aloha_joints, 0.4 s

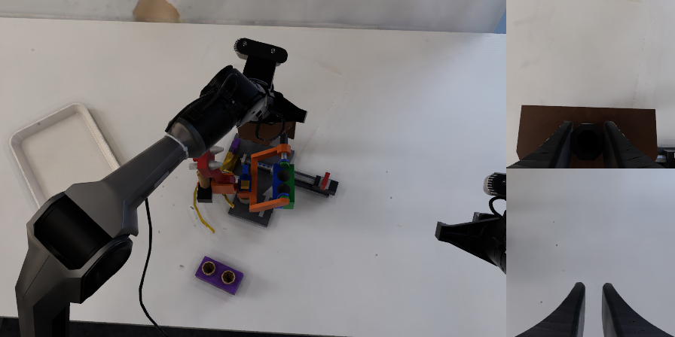R joints -11 49 -46 0 55 -1, 227 -317 249, 61 -8 -79, -10 -99 2, 12. L joints -40 118 -106 12 53 -27, 449 5 182, 49 -15 -86, -28 -96 1, 22. Camera -1 -14 873, 43 4 -90, 6 -100 -2
[-0.692, 2.055, -1.852, 0.209, 0.920, -0.463, 0.22, -0.188, 0.854, -0.800, -0.006, 0.953, -0.012, 0.12]

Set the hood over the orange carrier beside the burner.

[-0.693, 2.057, -1.823, 0.210, 0.900, -0.471, 0.00, -0.188, 0.854, -0.800, -0.006, 0.953, -0.012, 0.11]
